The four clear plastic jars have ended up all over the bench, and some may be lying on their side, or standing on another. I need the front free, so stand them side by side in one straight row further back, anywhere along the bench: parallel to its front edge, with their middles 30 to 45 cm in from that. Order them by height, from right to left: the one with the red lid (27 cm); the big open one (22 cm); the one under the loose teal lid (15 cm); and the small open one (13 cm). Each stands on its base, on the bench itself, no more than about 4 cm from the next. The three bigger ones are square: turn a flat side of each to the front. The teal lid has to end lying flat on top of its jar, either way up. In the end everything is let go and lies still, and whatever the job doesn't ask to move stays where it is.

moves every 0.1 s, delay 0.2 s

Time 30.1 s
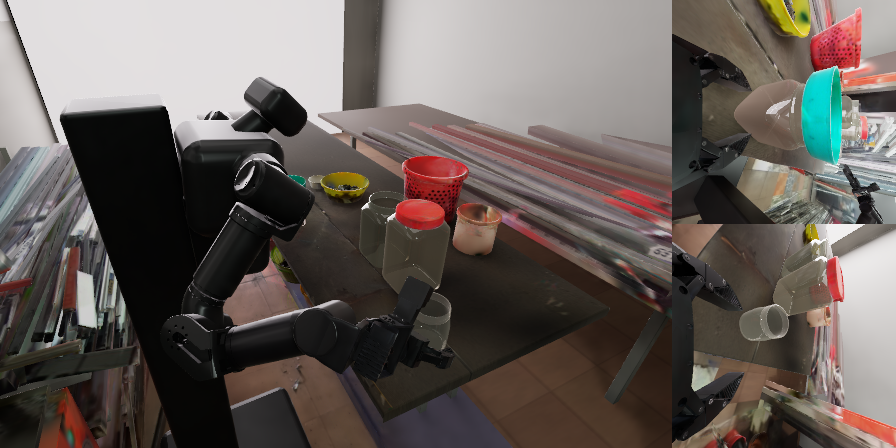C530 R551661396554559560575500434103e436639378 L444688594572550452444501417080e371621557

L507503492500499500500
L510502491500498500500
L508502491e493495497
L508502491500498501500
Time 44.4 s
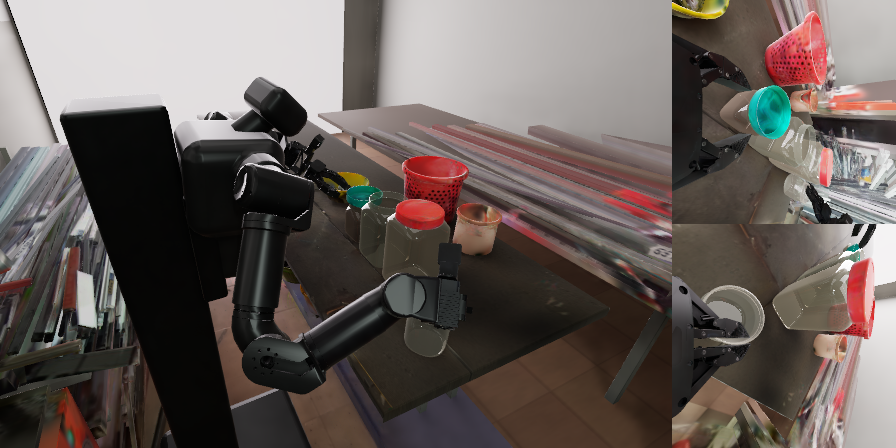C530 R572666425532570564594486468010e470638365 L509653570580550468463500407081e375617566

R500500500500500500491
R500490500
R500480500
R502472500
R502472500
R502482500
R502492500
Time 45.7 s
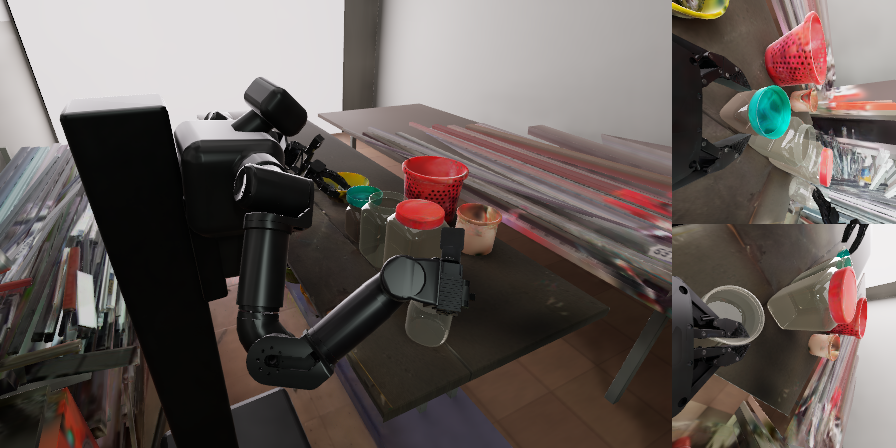C530 R571657425532570564594486468010e473637364 L509653570580550468463500407081e375617566

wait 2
R496501508499498501491e503499500
R484503528498491501491e505500501
R466506554498481500491e507501502
R446508573498474500491e508502504
R430508579497470500491e510502505
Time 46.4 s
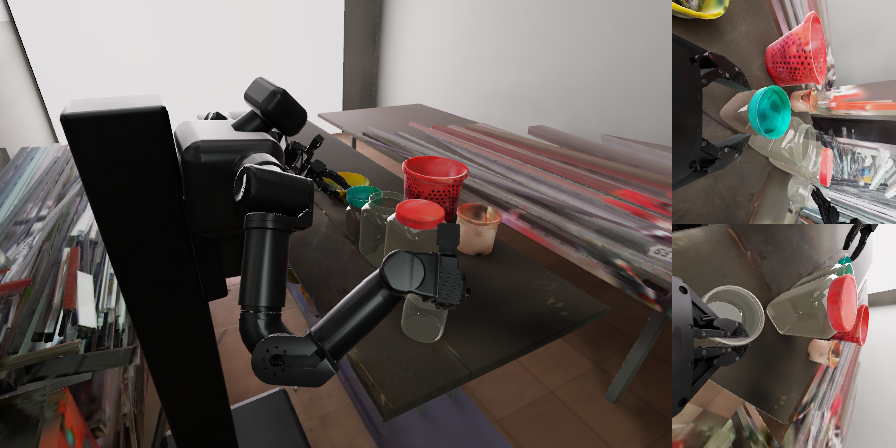C530 R569657428529571564595486472010e475636364 L509653570580550468463500407081e375617566

R417506576498467500491e511502505
R413504565499468500491e509502504
R418502550500472501491e508501504
R431499534500478501491e506501503
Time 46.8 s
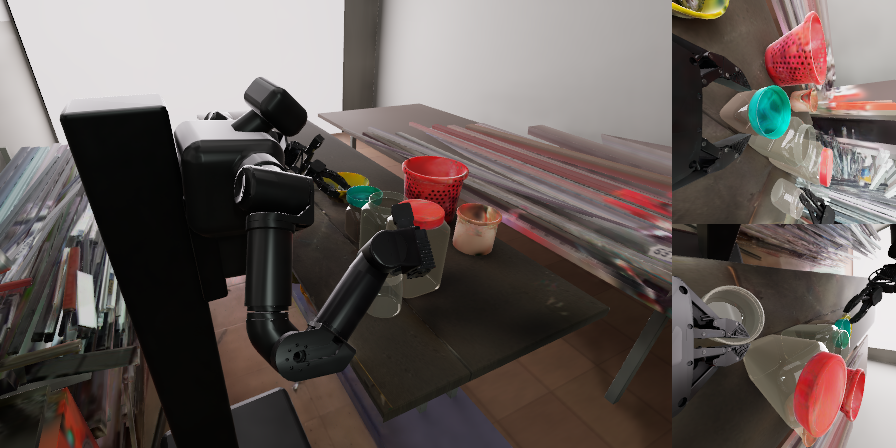C530 R539660461499574567598486517010e479637366 L509653570580550468463500407081e375617566

R456499519500486500491e503501502
R481499508501494500491e501500501
R495500502
hold
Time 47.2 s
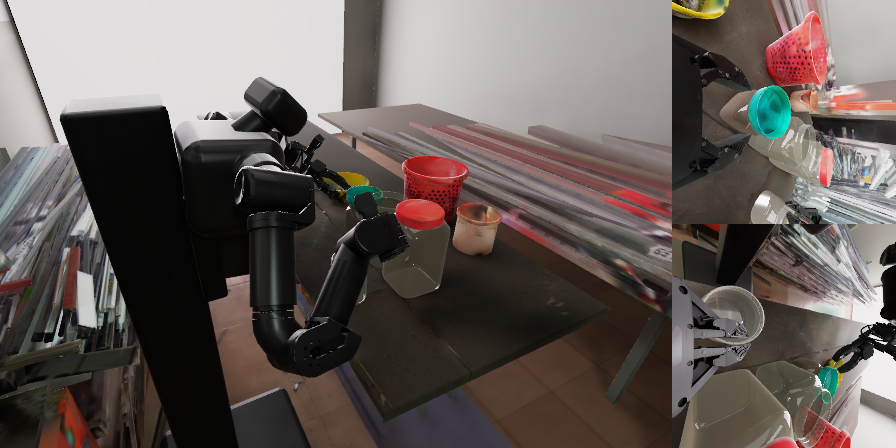C530 R517660473481574565590487542010e481638367 L509653570580550468463500407081e375617566

hold
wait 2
R500499504e503501502
R499498513502500501491e506504507
R498496526506500503491e510508514
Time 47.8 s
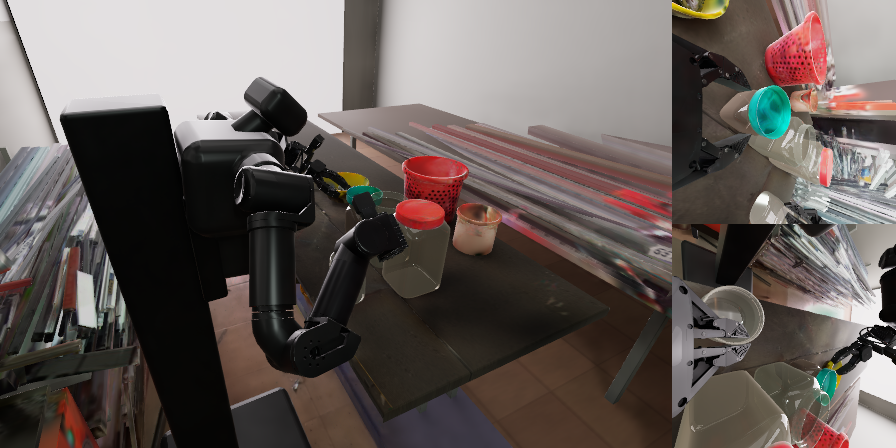C530 R516660473480573565590487542010e481638367 L509653570580550468463500407081e375617566

R495494539508499505491e515512522
R493492549508498506491e521514530
R488489558509497506491e526514537
R483487563508496506491e530511541
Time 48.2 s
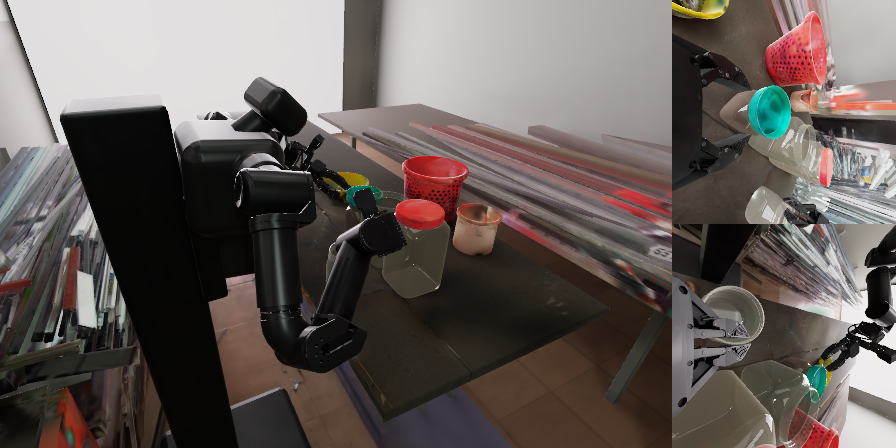C530 R515658484477567571590488541010e486641373 L509653570580550468463500407081e375617566

R476487565506494505491e534507545
R471488564504492503491e536502549
R466491560502490501491e536497550
R463496555499490499491e536492549
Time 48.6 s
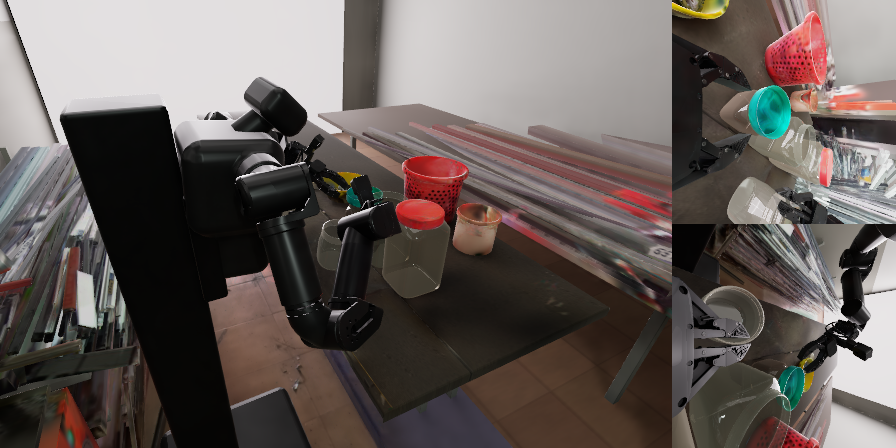C530 R509655506469558575589491544010e495645387 L509653570580550468463500407081e375617566

R463502547497490496491e535486548
R465507538495490494491e532482544
R470513528494491492491e528480540
R477515521494493491491e523480535
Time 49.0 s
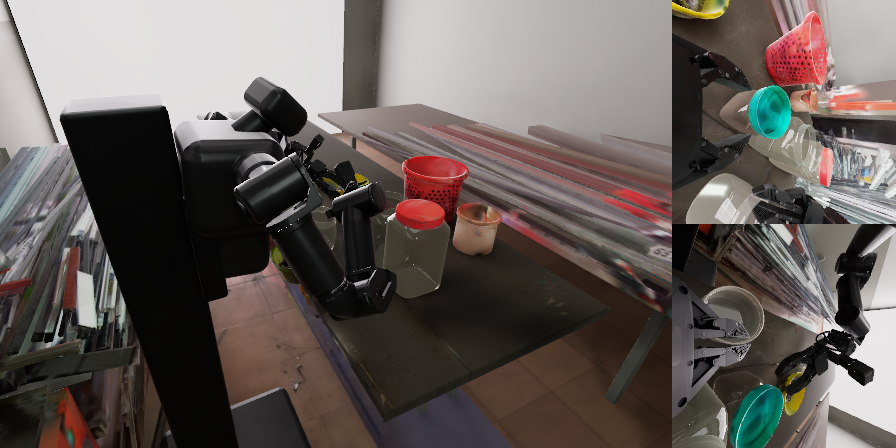C530 R493654530459559570582491556010e510641408 L509653570580550468463500407081e375617566

R483516514494495492491e518482528
R489513508495496493491e514485522
R495509504496497495491e508490513
R499504502498499498491e504495506
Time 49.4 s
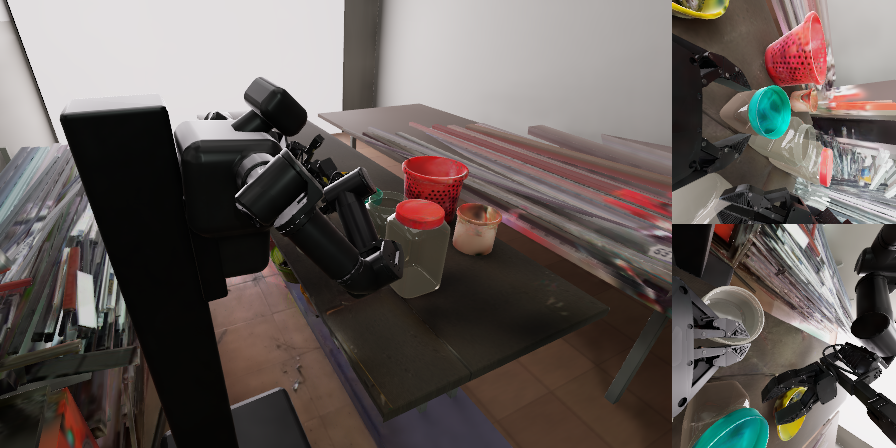C530 R484659537460568561576487564010e519635420 L509653570580550468463500407081e375617566

hold
hold
hold
hold
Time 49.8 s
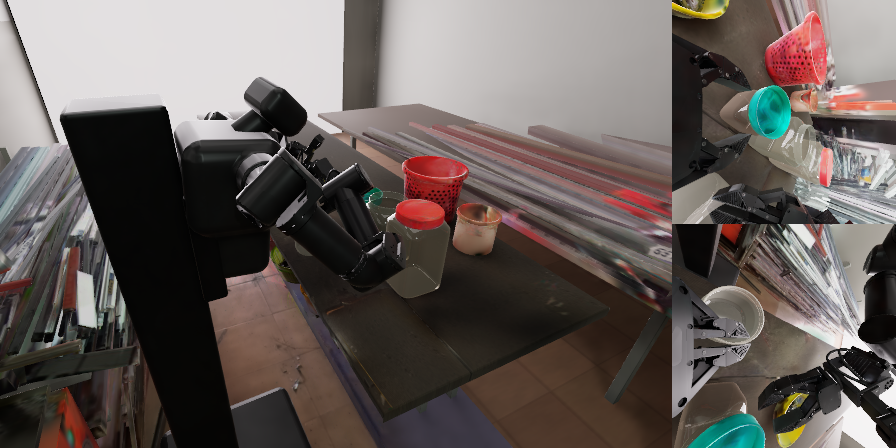C530 R483661538461571559575487565010e520633423 L509653570580550468463500407081e375617566

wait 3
R500504500
R500509500
R499512500
R499512499
R499510499
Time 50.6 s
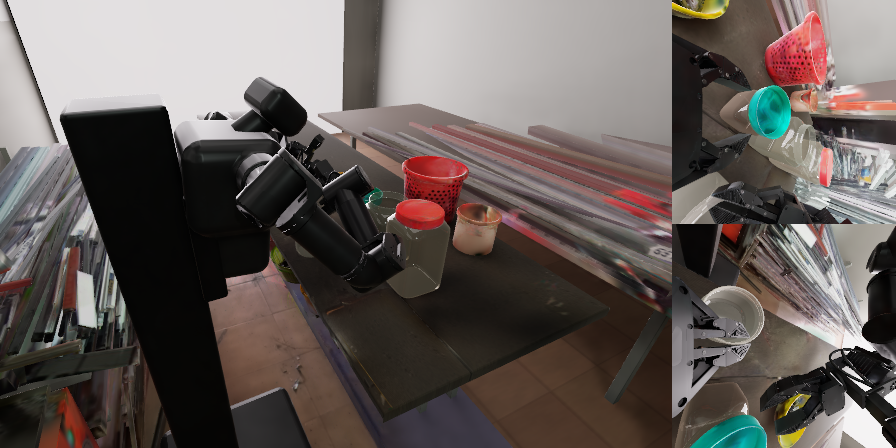C530 R484663538462571559575486565010e520633422 L509653570580550468463500407081e375617566

R500509499
R499506500500500500540
R500503500500500500540
R499501499500500500540
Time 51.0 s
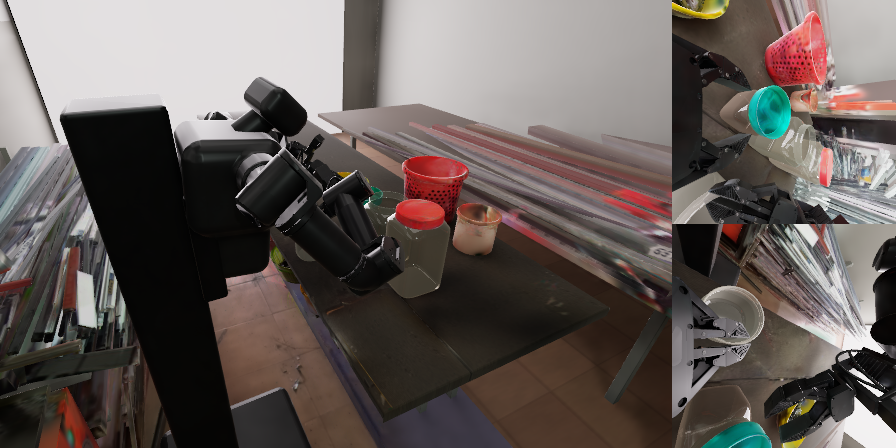C530 R484666538462571559575486565012e519634421 L509653570580550468463500407081e375617566

R499500500500500500527
R499500500500500500514
R499500500500500500507
hold
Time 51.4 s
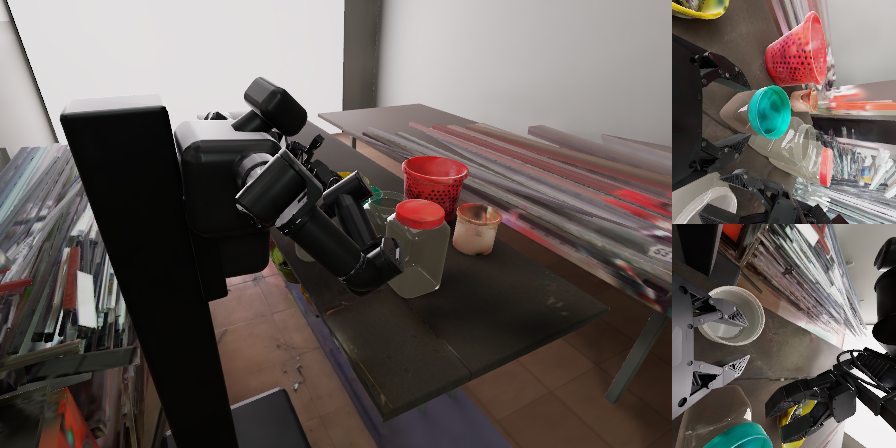C530 R484667538462571559575486565055e519634421 L509653570580550468463500407081e375617566

hold
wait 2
R500488500
R500475500
R501465502
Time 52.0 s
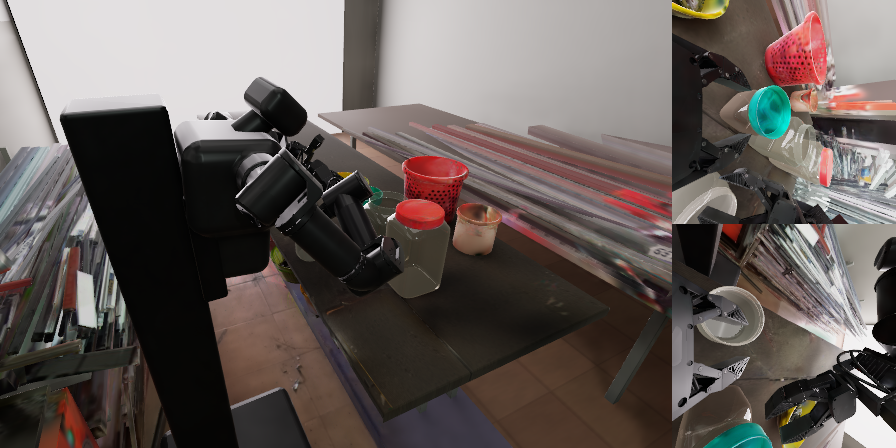C530 R483667538462572558575487565059e519634421 L509653570580550468463500407081e375617566

R502465502
R510464486501500500540
R519462471501500500540e519481480
R527462464501500499536e521479471
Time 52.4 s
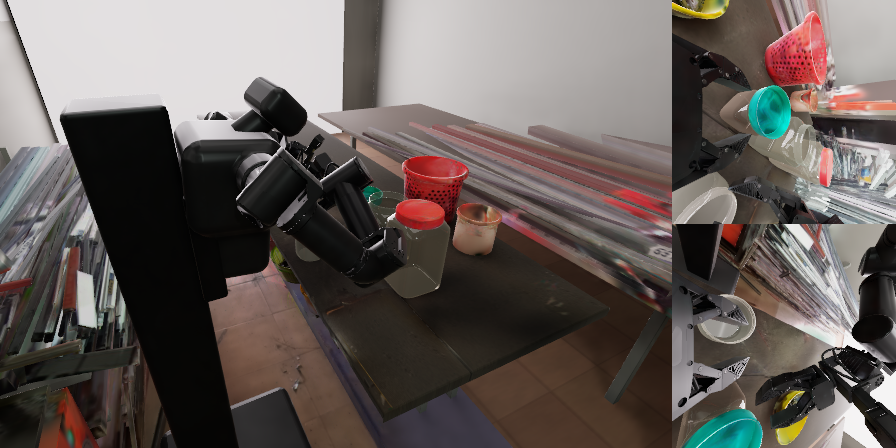C530 R483655536461571558575488565063e522630424 L509653570580550468463500407081e375617566

R529461465501501498518
R526462464501501499506
R525461464
R527462464
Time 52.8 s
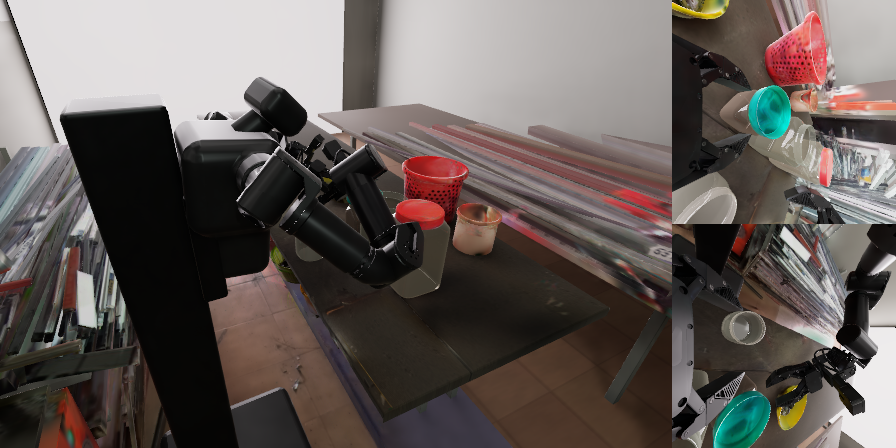C530 R490642524460571558574488566102e528625415 L509653570580550468463500407081e375617566

R527462464
R518476479
R509490495
hold
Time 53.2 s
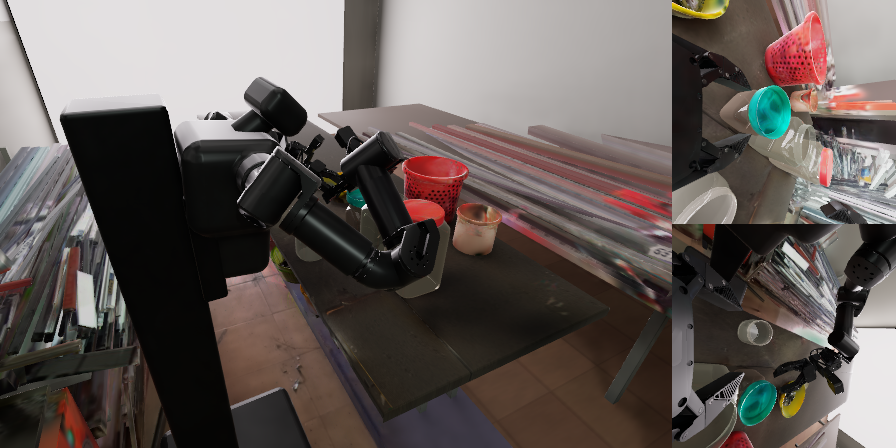C530 R500627508461571558574488566103e532618403 L509653570580550468463500407081e375617566

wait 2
L498499499502503500500e500495503
L492497495505509502500e499484509
L483497489510517505500e499470518
L476497478514527507500e502457524
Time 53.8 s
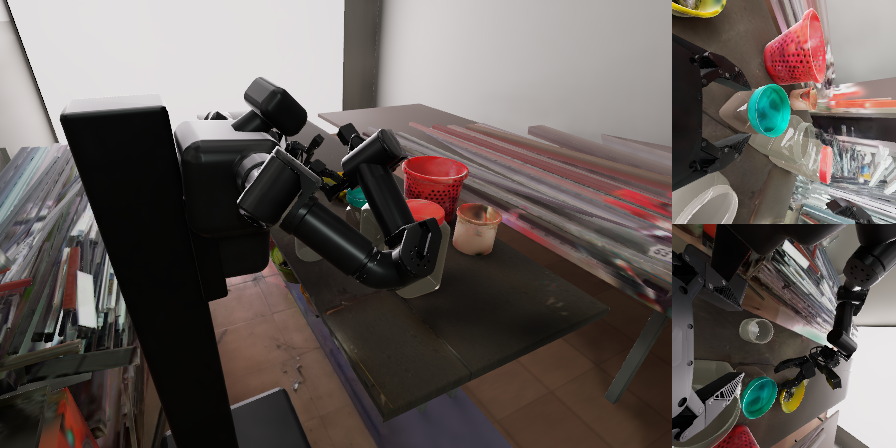C530 R501626507461571559575487565103e532617402 L509653569580550467462500408081e375617566

L468500465516536510500e510449530
L462505454516543513500e522446532
L455510446515549515500e534450533
L449512444513553516500e545458530
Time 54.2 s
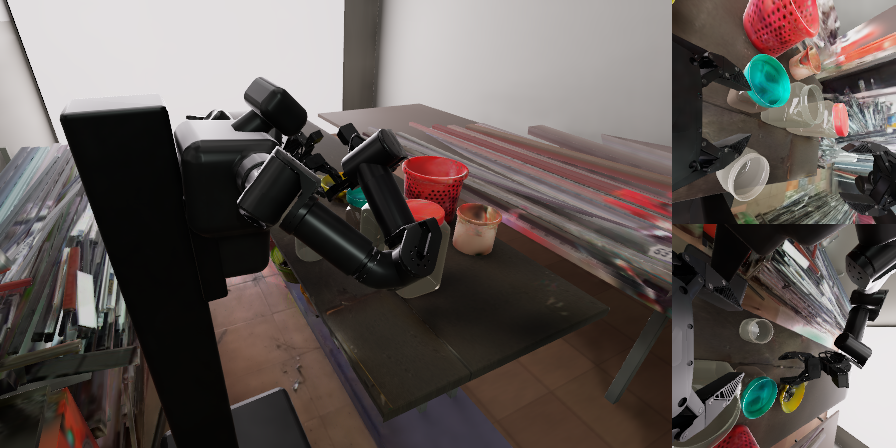C530 R501626507461571559575487565103e532617402 L497651558555565448425511434081e379600576

L447512449510553515500e552469526
L449511458508549514500e554481520
L455510468506543512500e549491514
L467506478503534508500e540498509
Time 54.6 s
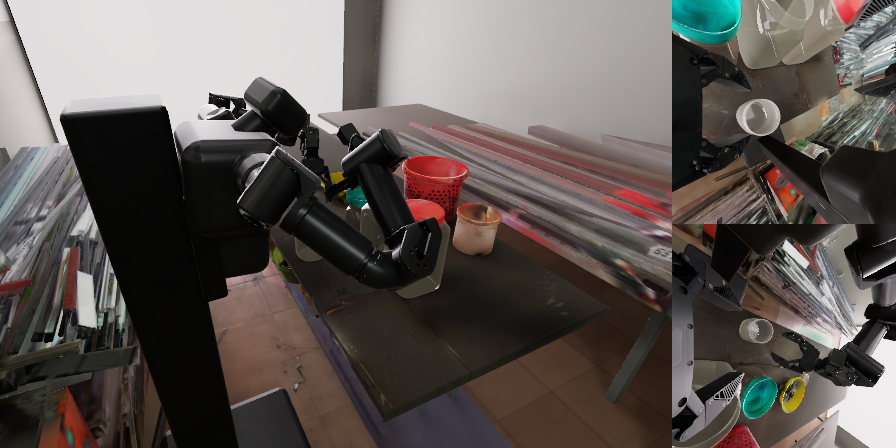C530 R501626507461571559575487565103e532617402 L477653537498581441400499502081e395585587

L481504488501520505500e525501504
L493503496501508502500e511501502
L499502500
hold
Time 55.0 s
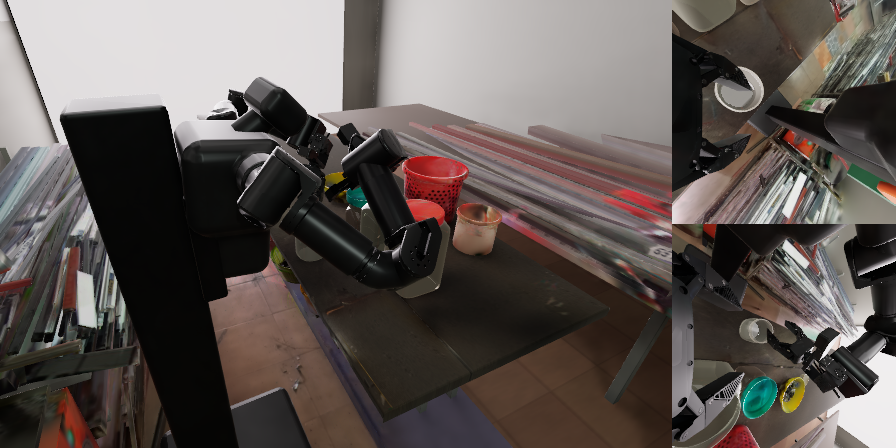C530 R501626507461571559575487565103e532617402 L465655530468581451409488540081e408583590

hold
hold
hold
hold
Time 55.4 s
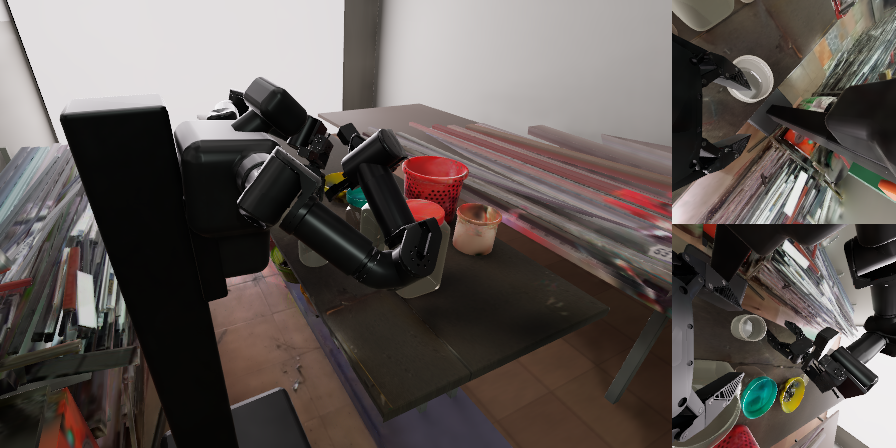C530 R501626507461571559575487565103e532617402 L465656530467581452410488541081e409583590

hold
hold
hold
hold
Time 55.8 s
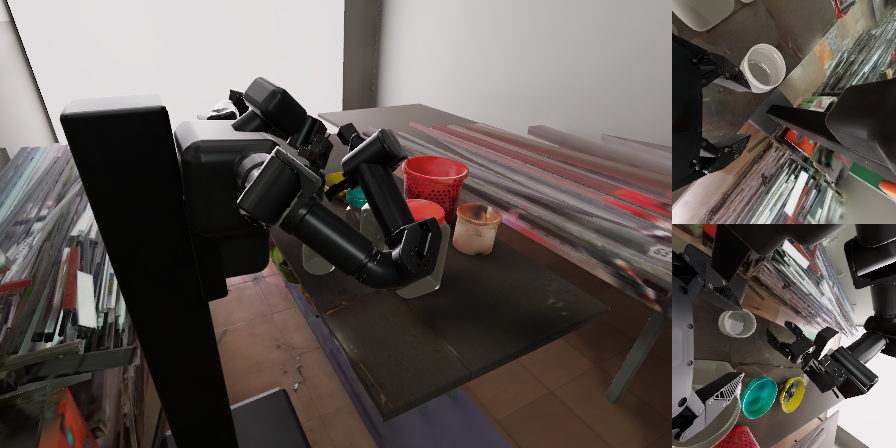C530 R501626507461571559575487565103e532617402 L465656530467582452410488541081e409583590

L505500486496500501500e512499501
L517499458489499504500e539494503
L523498439486498507500e560490501
L518500451491499506500e553490498
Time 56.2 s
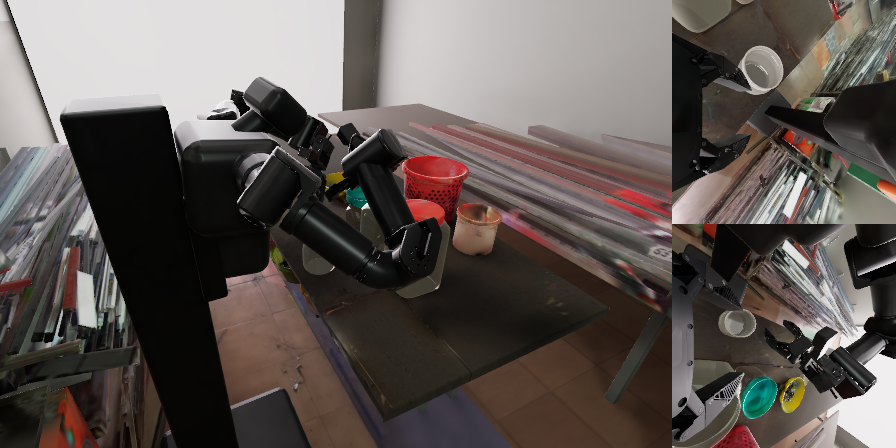C530 R501626507461571559575487565103e532617402 L466656528467581451410489541081e410583591

L508501478497500503500e527494498
L502501495
hold
hold
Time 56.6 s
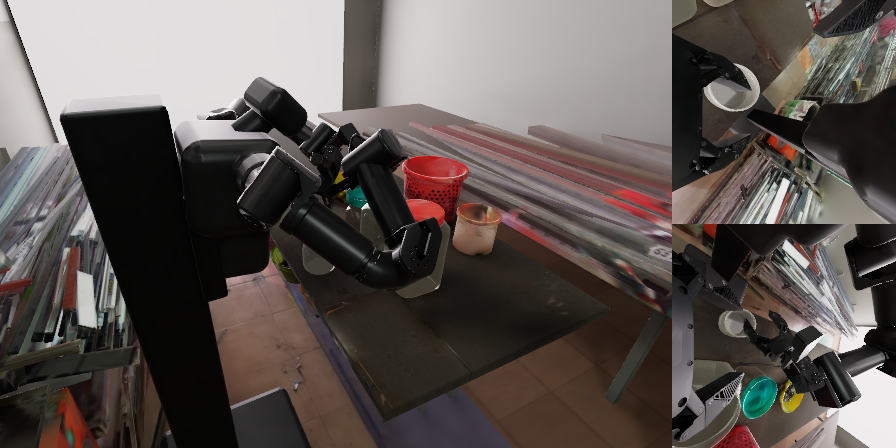C530 R501626507461571559575487565103e532617402 L472655510463571440410488541081e428580590

hold
hold
hold
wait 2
L500502500500500500479
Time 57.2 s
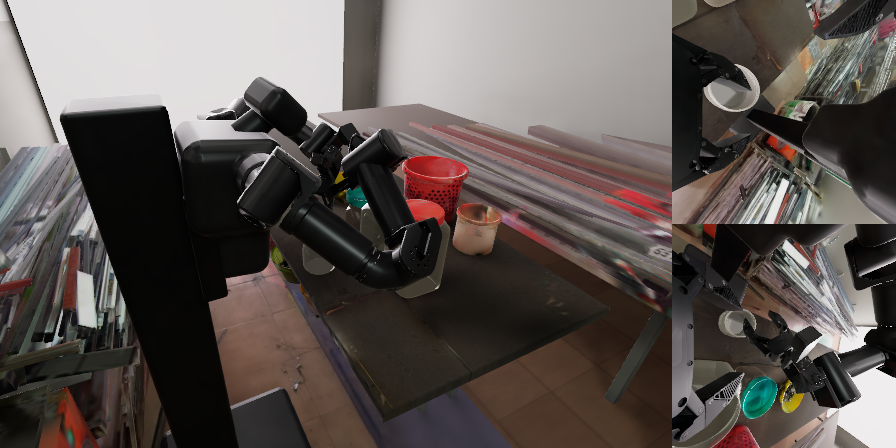C530 R501626507461571559575487565103e532617402 L473655510463571440410488541081e428580590

L500505500500500500479
L500507500500500500483
L499508501500501500494
L499510501
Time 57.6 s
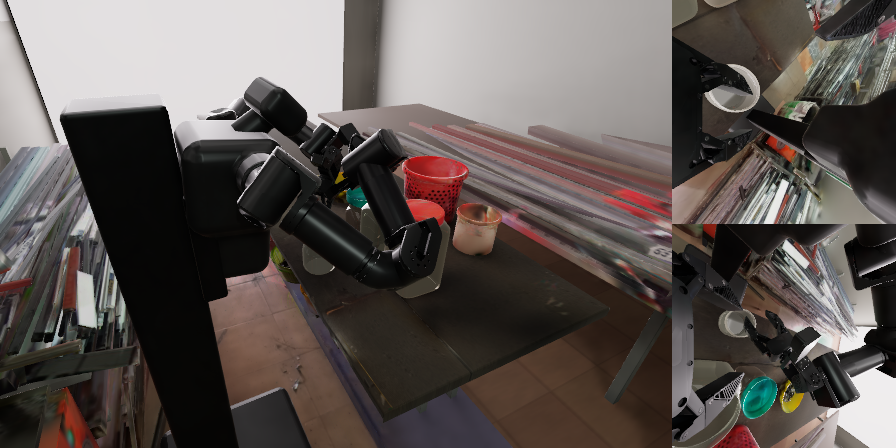C530 R501626507461571559575487565103e532617402 L473656510464570439409488540064e429580590

L499511501
L499512500
L499512500
L499512500
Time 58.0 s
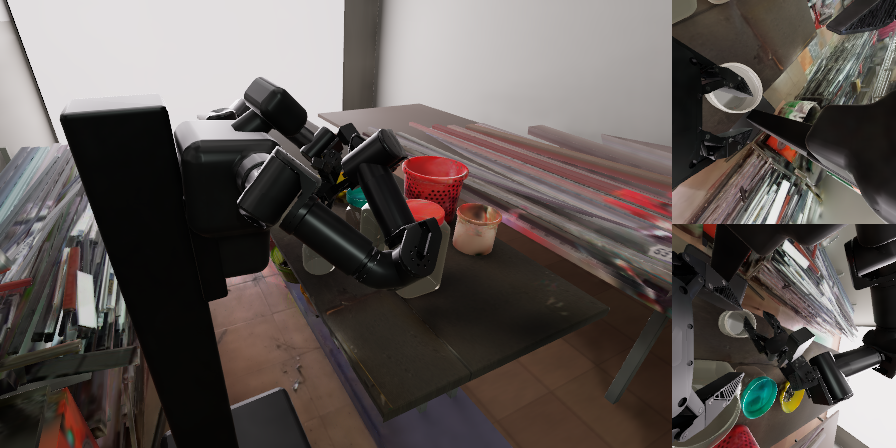C530 R501626507461571559575487565103e532617402 L473659510463570439409488541061e430581590

L499512501
L498512501
L498512501
L499508500500500500460
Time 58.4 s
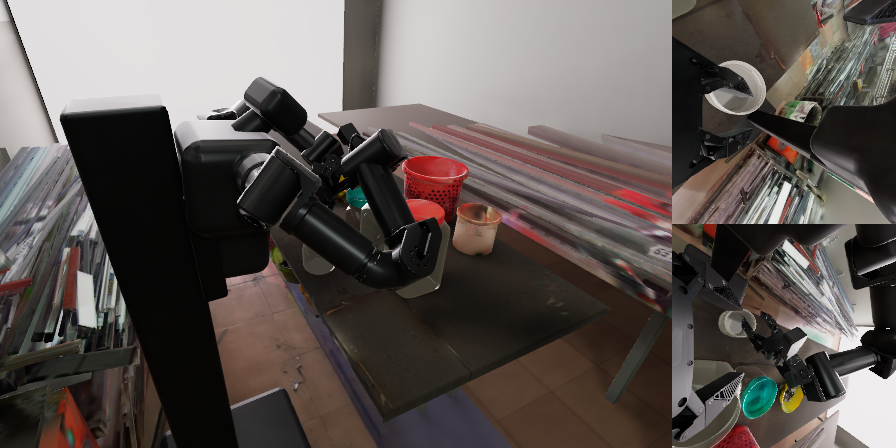C530 R501626507461571559575487565103e532617402 L473663510463570439409488541061e431582590

L499504500500500500460
L499501500501500500460
L499501501501501500466
L499501501500501500477
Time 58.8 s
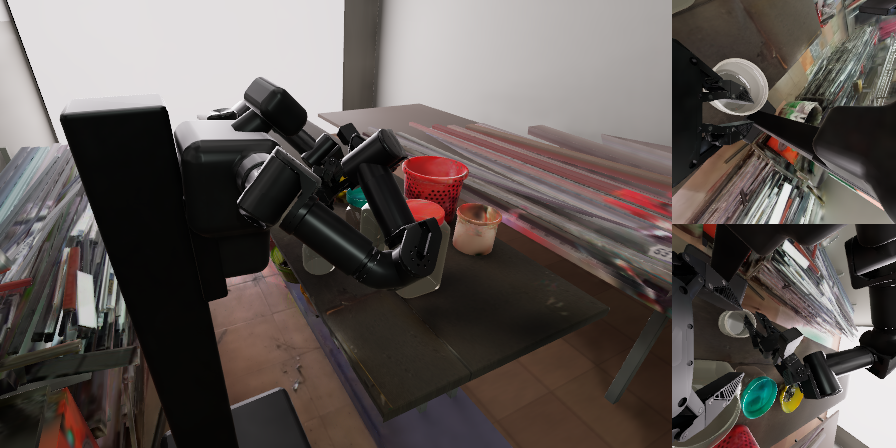C530 R501626507461571559575487565103e532617402 L473666510463570439409488540035e432583590

L500501501500500500489
L500501501500500500492
L500501500501500500491
L500501500500500500491
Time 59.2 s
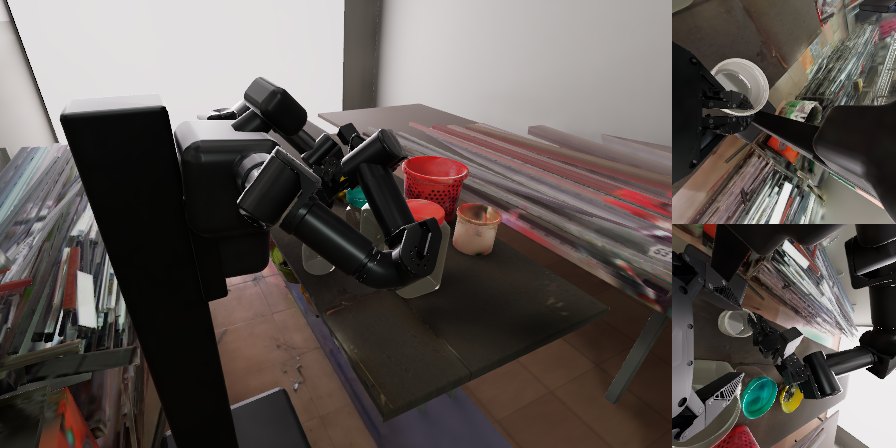C530 R501626507461571559575487565103e532617402 L473666510463570439410488541010e432583590

L500492501
L500483501
L501476500
L502475499
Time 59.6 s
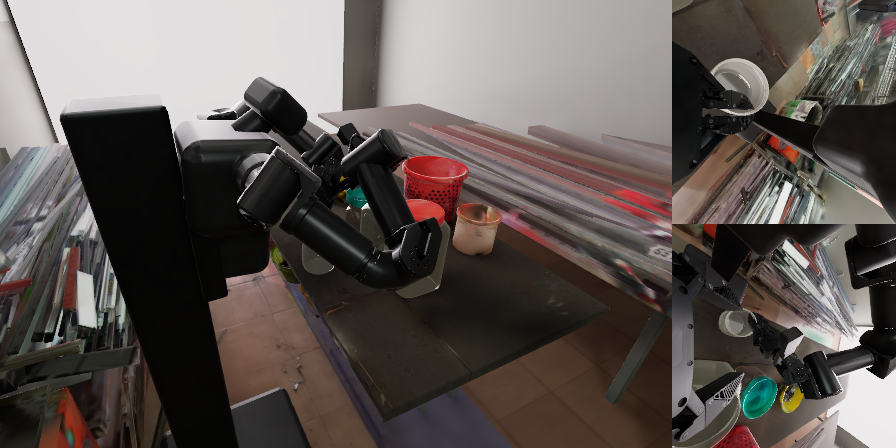C530 R501626507461571559575487565103e532617402 L472665510463570440410487541010e431583590

L498474513
L494472527
L495472534
L496472534
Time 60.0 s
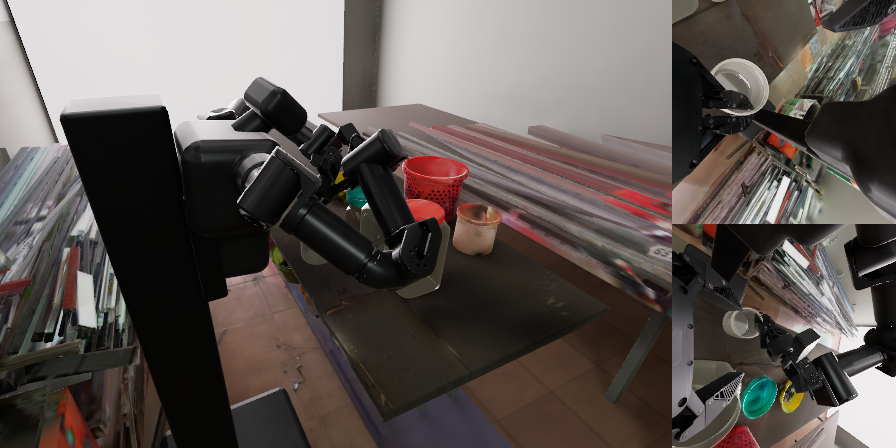C530 R501626507461571559575487565103e532617402 L472657512462570440410487542010e428580590

L495472534
L495472534
L495472534
L495472534
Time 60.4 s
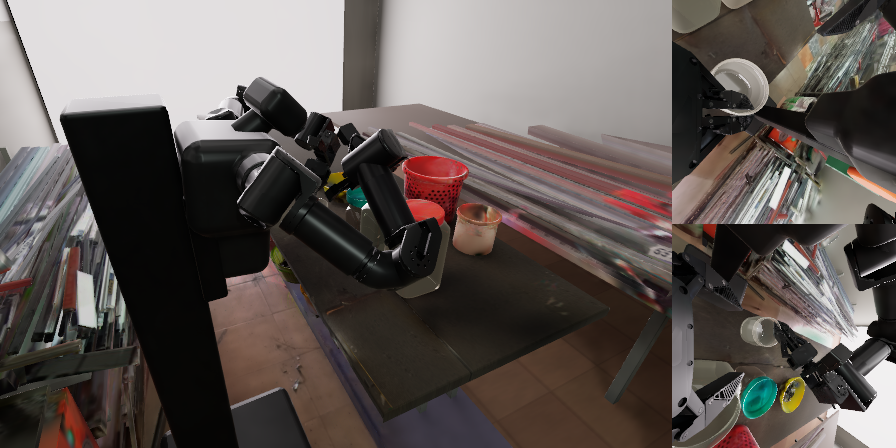C530 R501626507461571559575487565103e532617402 L468647526461570440410487542010e416579591

L495472534
L495472534
L498482520
L501493506
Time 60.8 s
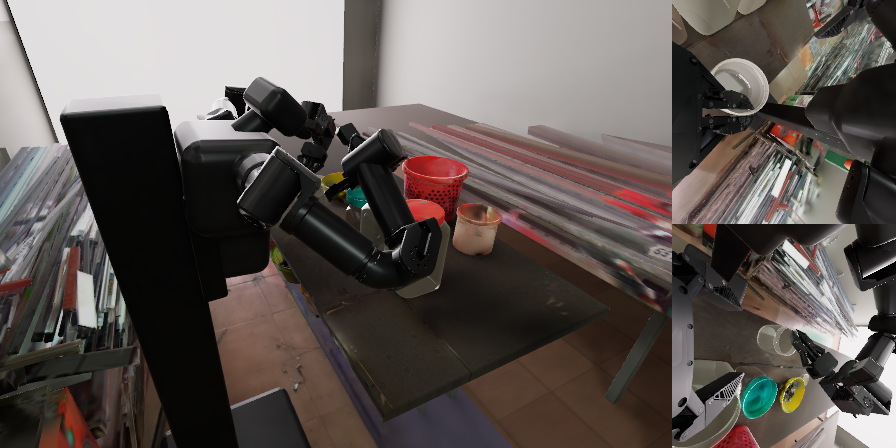C530 R501626507461571559575487565103e532617402 L465637540462570440410486542010e407579590

L500497499
L500497499
L500497499
L500498499
hold
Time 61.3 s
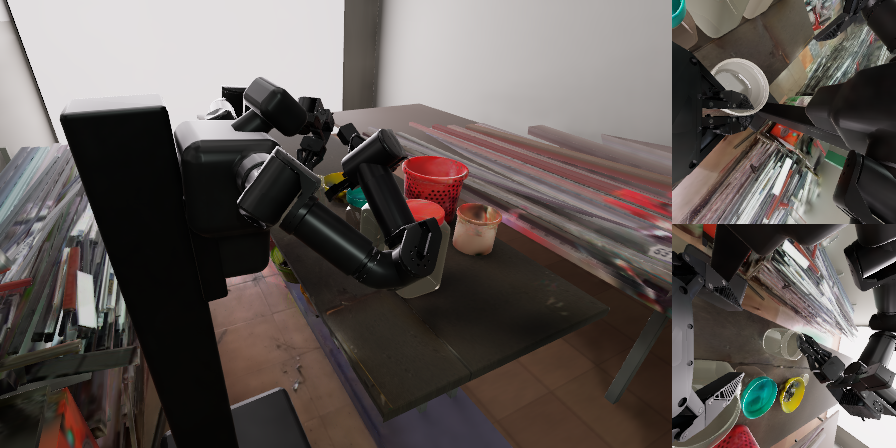C530 R501626507461571559575487565103e532617402 L464633545463571440410487541010e405579590

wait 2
L501500502501498500491e498500500
L504502508502493500491e492501499
L508506516504486500491e485503497
L512510526506479499491e479506495
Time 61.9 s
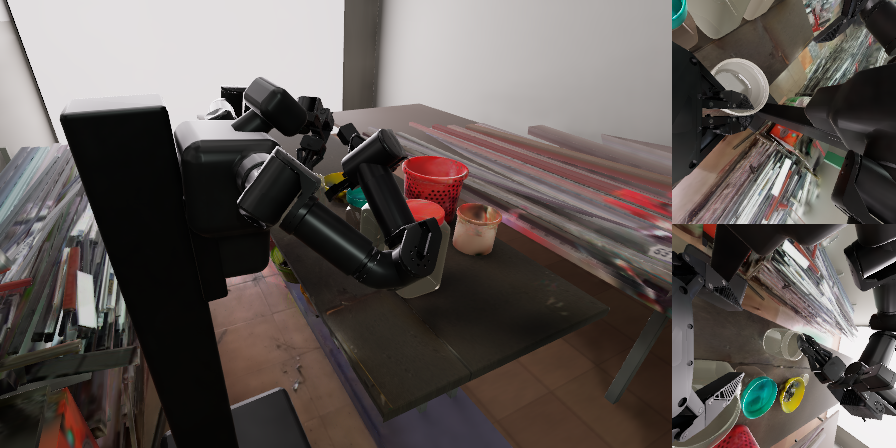C530 R501626507461571559575487565103e532617402 L465632545463570439409488540010e405579590

L516512533507473499491e474510493
L519514539506468498491e472515491
L520517543504466498491e472522489
L521520546503464497491e475531488
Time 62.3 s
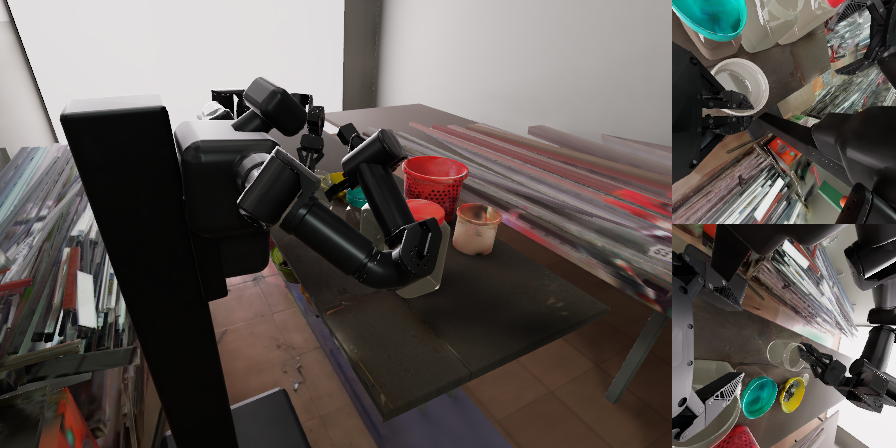C530 R501626507461571559575487565103e532617402 L470635554481575436402486513010e397582588

L530520548502463495492e481540487
L532520544500465494492e489545487
L534521536498468495491e499544488
L536522529497472496491e507544489
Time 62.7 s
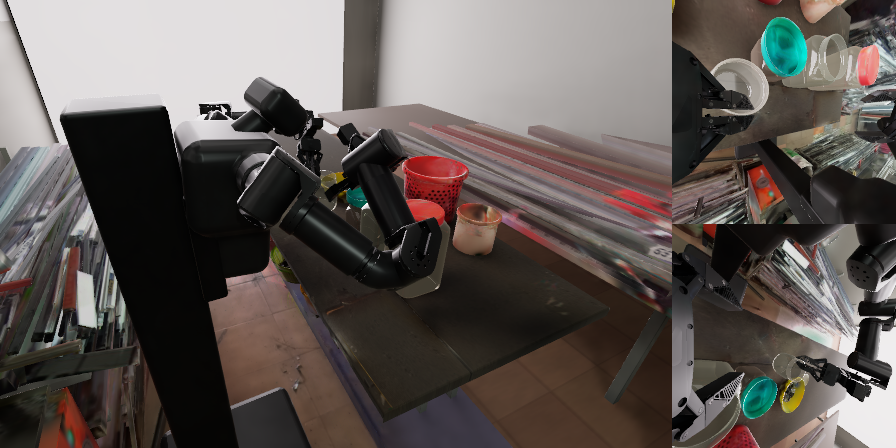C530 R501626507461571559575487565103e532617402 L479646573518577439410488458010e388594583

L538522522496476497491e515542490
L540519515496480497492e520538492
L538515509497484497492e522532493
L534511504498489498492e522525495
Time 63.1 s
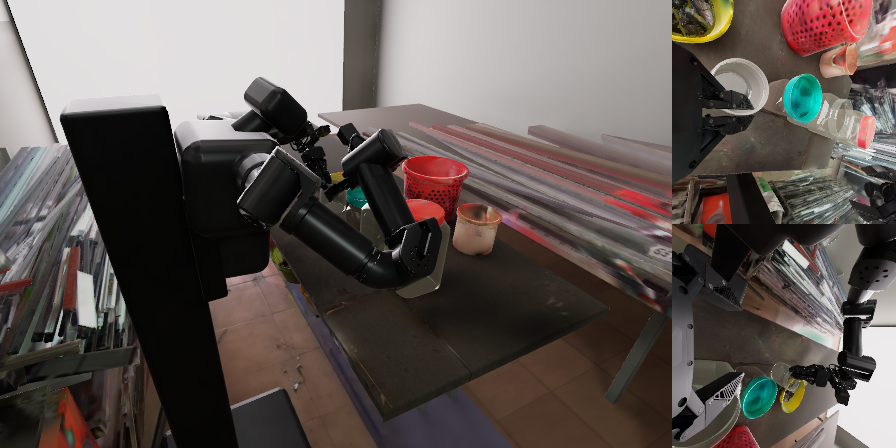C530 R501626507461571559575487565103e532617402 L493656584543574448432488428010e390611579

L527507502498492499491e519517497
L518503501499495499492e512510498
L508501502e505504499
L502501502
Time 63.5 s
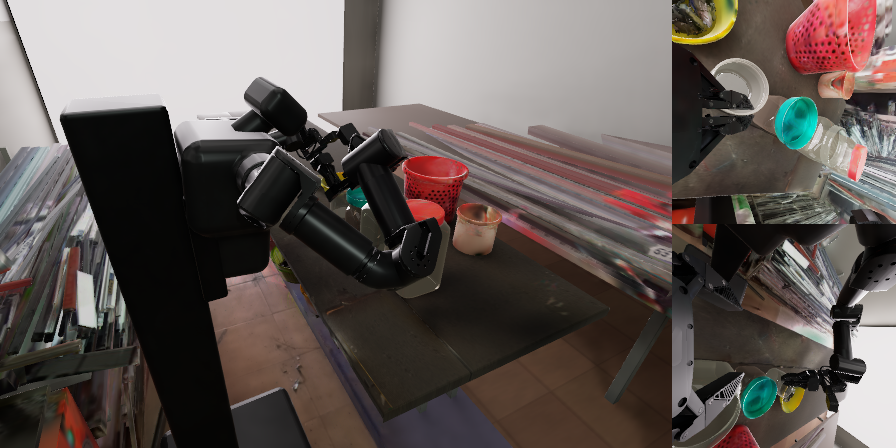C530 R501626507461571559575487565103e532617402 L505660585551571452443486419010e397620577

L500502503
L500502503
L500502502
L500502502
hold
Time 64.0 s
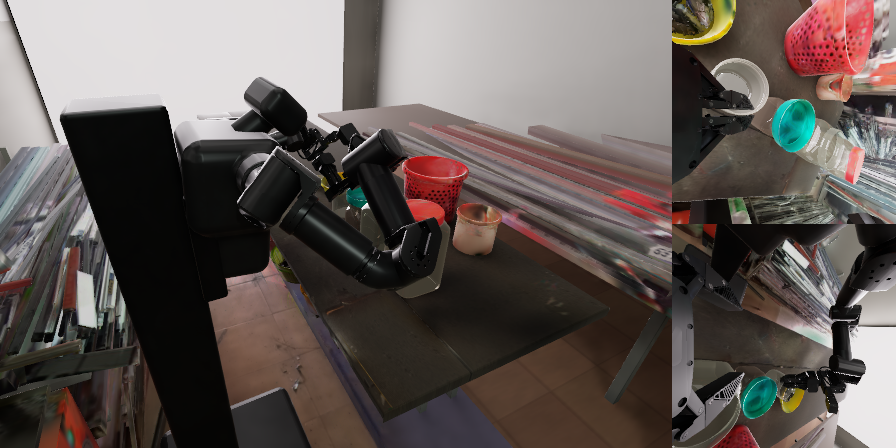C530 R501626507461571559575487565103e532617402 L506660585552570452444486418010e398621576

hold
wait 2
L501503498
L502506495
L503508492
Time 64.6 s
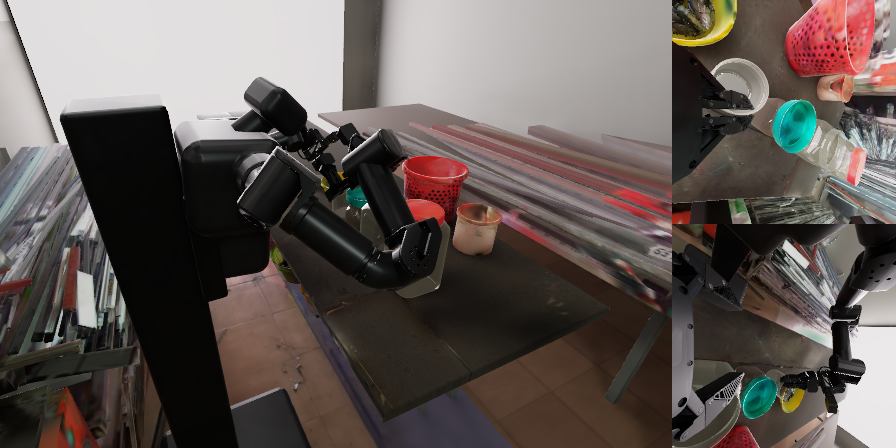C530 R501626507461571559575487565103e532617402 L506660586552571453444486418010e398621576

L502508492
L502508492501500500492
L502508493
L501509494
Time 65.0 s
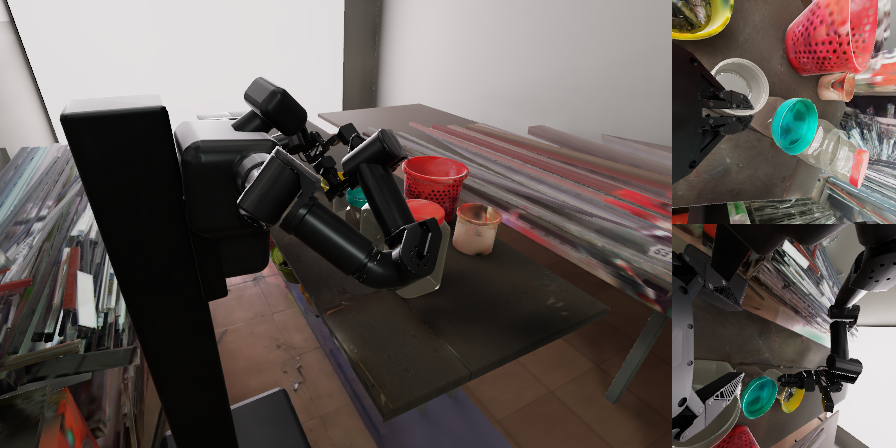C530 R501626507461571559575487565103e532617402 L507663584553571453445487418010e399622576

L500509497
L499506499500501501540
L499503500500500501540
L499501500500500501540
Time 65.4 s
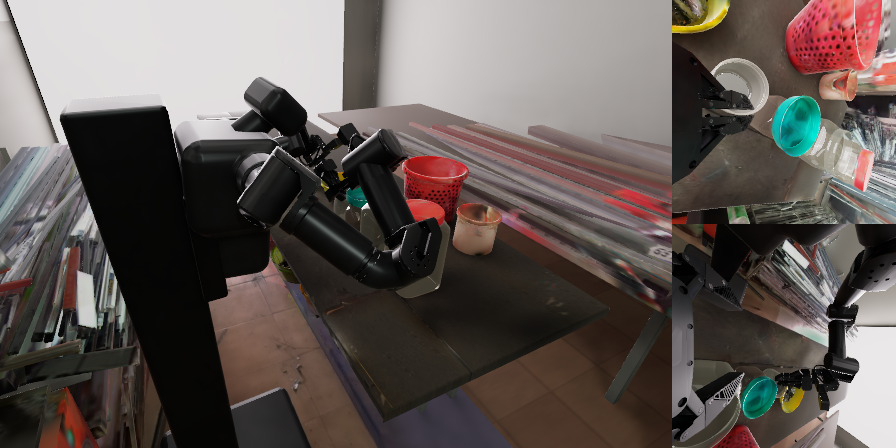C530 R501626507461571559575487565103e532617402 L508666582553571454444488418012e399623575

L500500500500500500528
L500499500500500500515
L499500500500500500508
hold
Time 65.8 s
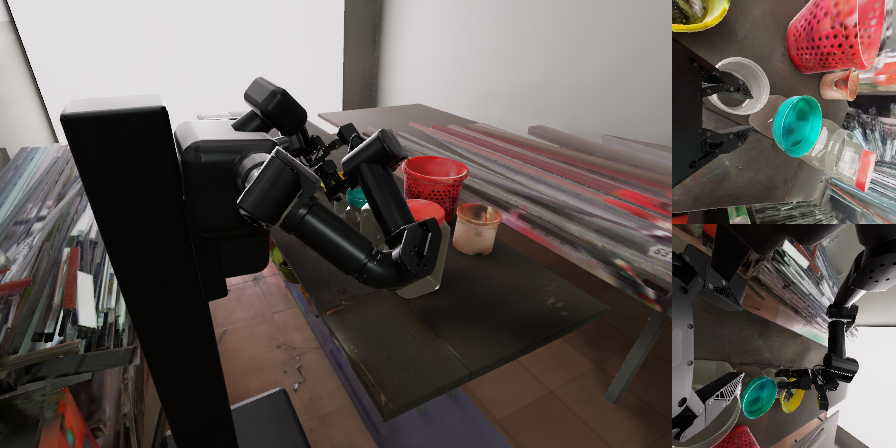C530 R501626507461571559575487565103e532617402 L508666582552572454444487418055e399623575

hold
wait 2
L500487500
L500475500
L501466500
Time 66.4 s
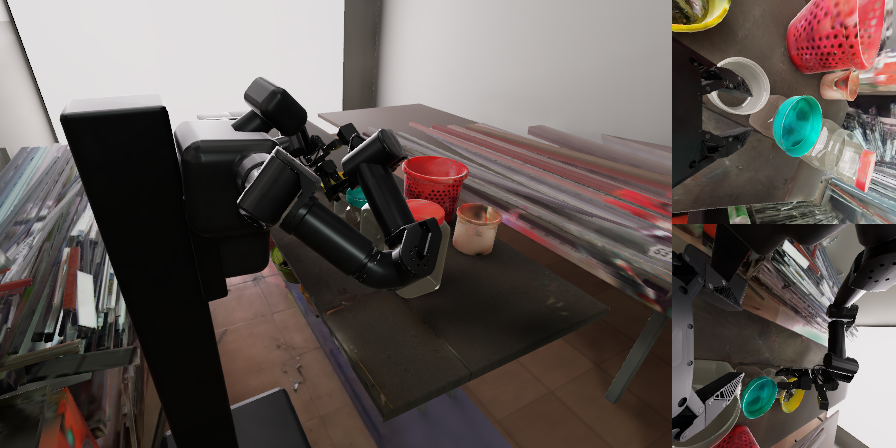C530 R501626507461571559575487565103e532617402 L508666582552572454445487418060e399623575

L502466500
L487463507500501499540
L472461515500501499540
L463463521500499500535
